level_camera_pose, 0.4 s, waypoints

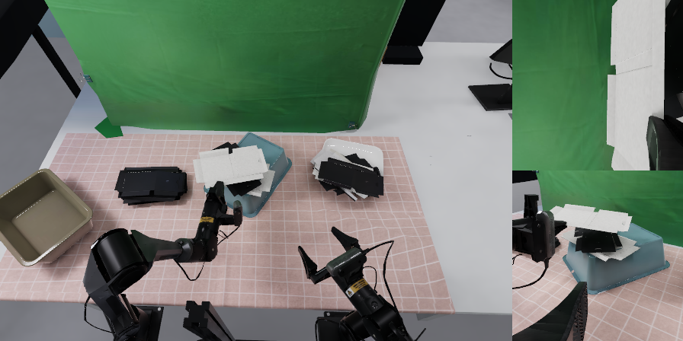R 162 721 270, -48 16 86, 87 0 49, 100. L -110 782 473, 13 12 98, -3 99 -11, 0. Camera 941, 0 83 56, 100 0 0
R541680318452516586587500549100 L473695368513512598497599489000

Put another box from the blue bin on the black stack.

L471693367512510599497600491001
